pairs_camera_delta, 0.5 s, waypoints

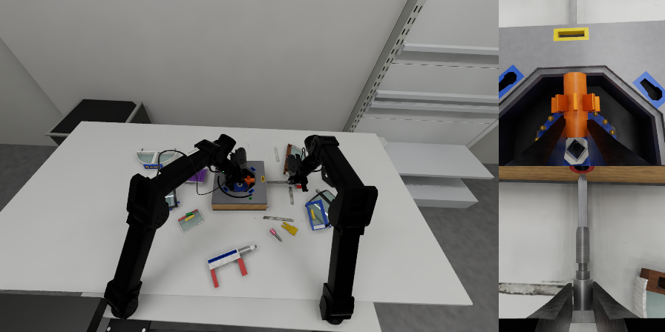R 176 65 859, -40 54 74, -2 -81 59, 16. L -25 56 837, 57 47 68, 3 81 -59, 18. Camera 739, 3 -64 -77

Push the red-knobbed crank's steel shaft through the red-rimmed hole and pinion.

R: position x=-6 y=+0 z=+0 rotation rx=-0.2 ry=+0.1 rz=+0.2 grip=-16 | L: position x=-1 y=+6 z=+7 rotation rx=+0.2 ry=+0.1 rz=+0.1 grip=-18
